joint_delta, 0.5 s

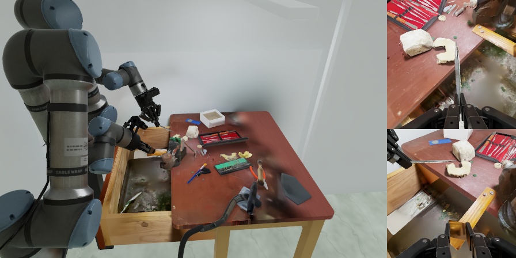R joints -7 -122 -137 25 62 32, 324 178 27, 53 47 -71, 66 -75 0, 27. L joints -33 -77 -153 -44 59 106, 358 354 50, 40 -35 -85, -73 -68 -6, 5. Camera 386 -820 742, 11 84 -53, 99 -12 1

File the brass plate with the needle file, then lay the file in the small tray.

R500500500500500500473 L380372590401540820495
